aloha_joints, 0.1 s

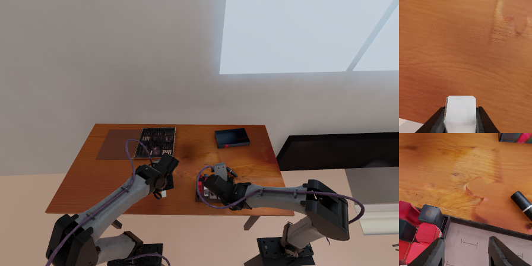R joints 60 90 48 -11 38 38, 273 -46 122, 77 10 -63, 15 -99 2, 32. L joints -34 73 54 -54 -18 -40, 248 205 148, 41 9 -91, 16 -99 -3, 20. Camera -116 54 884, 66 -3 -75, -5 -100 0
[-0.592, 1.270, 0.947, -0.940, -0.308, -0.695, 0.22, 1.049, 1.563, 0.836, -0.198, 0.669, 0.655, 0.36]

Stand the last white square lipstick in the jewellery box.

[-0.779, 1.242, 0.921, -0.882, -0.468, -0.856, 0.00, 0.945, 1.529, 0.898, -0.290, 0.488, 0.546, 0.36]
